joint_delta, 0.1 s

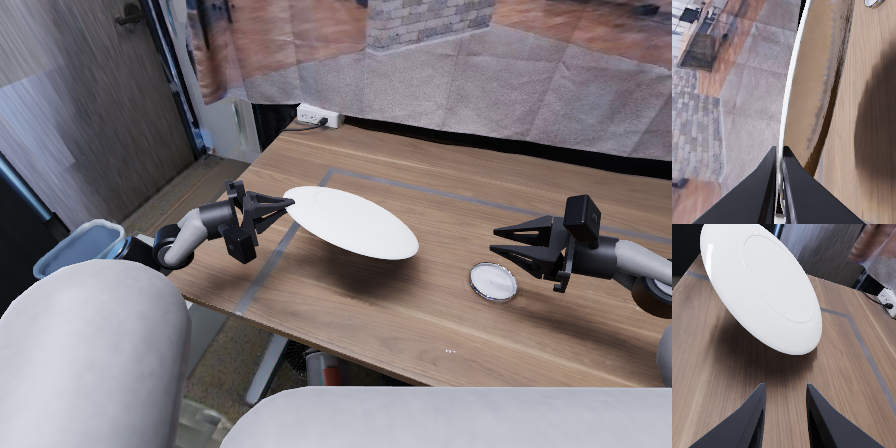R joints 16 124 -14 -134 43 -49 -7, 398 -187 164, 47 84 -28, 87 -38 32, 25. L joints 8 41 8 -106 -16 -66 -34, 474 143 169, 36 -93 -3, -26 -7 -96, 4. Torso joints 694. Base. Camera 64 60 544, 70 0 -72, 0 -100 0

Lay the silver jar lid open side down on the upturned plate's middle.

R471563459458506544520501 L533456554464404497515496 B500500500
